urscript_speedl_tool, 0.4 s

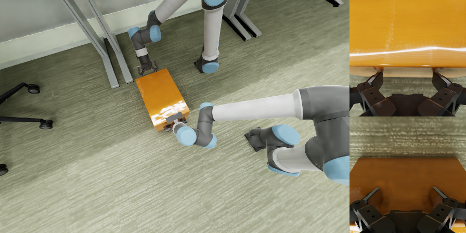R -190 683 573, 22 85 -48, 90 1 43, 85. L -10 690 197, -22 86 47, 90 -1 44, 85. Camera 797, 0 94 33, 100 0 0

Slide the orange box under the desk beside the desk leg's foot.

speedl(in_tool([0.049, 0.005, -0.031, 0.00, 0.00, 0.00]), a=5) # right
rq_move(0) # right
speedl(in_tool([0.049, 0.006, 0.030, 0.01, 0.02, 0.00]), a=5) # left
rq_move(0) # left
